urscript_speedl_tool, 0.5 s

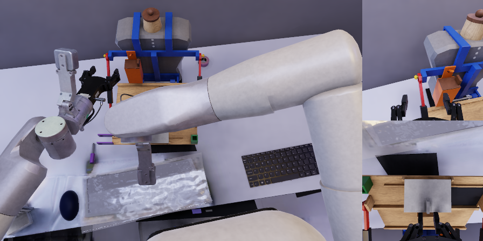R -84 679 275, 1 94 35, -100 2 -3, 19. L -222 609 408, 19 36 91, 98 -7 -17, 64. Camera 848, 0 92 39, 100 0 0

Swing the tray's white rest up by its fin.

speedl(in_tool([0.006, 0.000, 0.029, 0.02, 0.11, 0.02]), a=5) # right
rq_move(181) # right
speedl(in_tool([0.000, 0.000, 0.000, 0.00, 0.00, 0.00]), a=5) # left
rq_move(18) # left
